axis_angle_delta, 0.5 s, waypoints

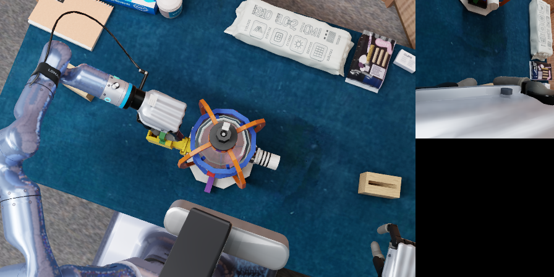R 307 -385 284, 39 52 -76, 88 2 47, 22, tips -23 85 132, -28 125 132, -29 84 76, -47 87 73, -63 88 64. L 367 151 206, -51 -4 -86, 3 -100 4, 13, tips 32 90 131, 37 123 129, 36 85 76, 53 87 71, 71 91 66. Camera 214 -22 1363, 16 6 -99, 35 -94 0

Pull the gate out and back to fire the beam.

right position: 0.0 0.0 0.0; rotation: -0.97 0.02 -0.23 0.1; gripper: 2.6
left position: 0.0 -0.1 1.2; rotation: -0.95 -0.02 -0.30 0.1; gripper: 0.0
